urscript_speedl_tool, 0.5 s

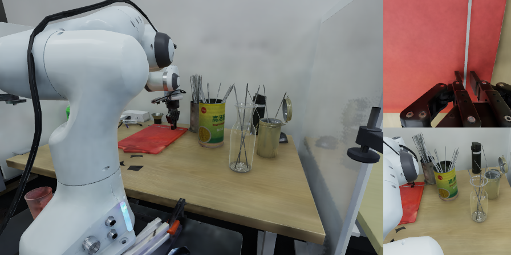R -107 360 1122, 0 100 -1, 36 1 93, 20. Camera 386, 0 31 95, 100 0 0

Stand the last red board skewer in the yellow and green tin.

speedl(in_tool([0.000, 0.001, 0.000, 0.00, 0.00, 0.00]), a=5)
rq_move(198)
